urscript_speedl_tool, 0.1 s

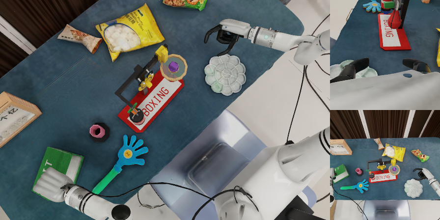R 185 929 411, -66 48 -58, -69 -7 72, 59, tips -1 91 129, -12 142 148, -18 69 92, -34 75 80, -51 77 69. L -344 936 -63, -11 99 6, -85 -13 51, 31, tips -1 96 120, 17 125 146, 20 69 88, 37 74 78, 53 77 69. Camera 1052, 1 98 19, 100 -1 0

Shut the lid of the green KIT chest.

speedl(in_tool([0.000, 0.000, 0.000, 0.00, 0.00, 0.00]), a=5) # right
rq_move(98) # right
set_thumb([0.000, 0.000, 0.000]) # right
set_index([0.000, 0.000, 0.000]) # right
set_middle([0.000, 0.000, 0.000]) # right
set_ring([0.000, 0.000, 0.000]) # right
set_little([0.000, 0.000, 0.000]) # right
speedl(in_tool([-0.024, -0.096, 0.073, -0.10, -0.01, 0.04]), a=5) # left
rq_move(161) # left
set_thumb([0.000, 0.000, 0.000]) # left
set_index([0.000, 0.000, 0.000]) # left
set_middle([0.000, 0.000, 0.000]) # left
set_ring([0.000, 0.000, 0.000]) # left
set_little([0.000, 0.000, 0.000]) # left
